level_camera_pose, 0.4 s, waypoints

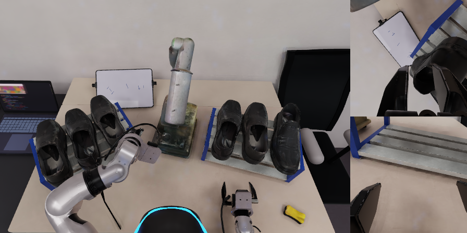R 252 782 279, 9 22 97, 99 -15 -6, 86. L -125 595 377, -9 65 75, -50 63 -60, 26. Camera 837, 2 79 61, 100 -2 0
R563695320509522597599485494086 L469649344491565575450563440026

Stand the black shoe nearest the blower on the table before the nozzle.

L449644347469564570423525442026
